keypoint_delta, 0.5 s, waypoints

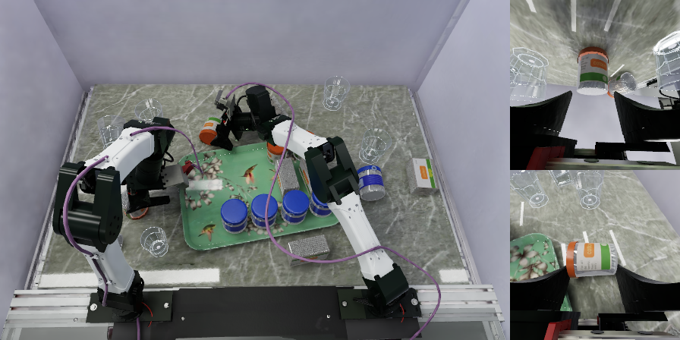R -104 932 701, -91 36 20, 22 1 97, 86. L -319 878 443, -32 94 -11, 32 0 -95, 86. Camera 962, 2 86 51, 100 -2 0

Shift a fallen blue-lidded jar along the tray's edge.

R540431494498497496499493506 L501519505503500494496501501
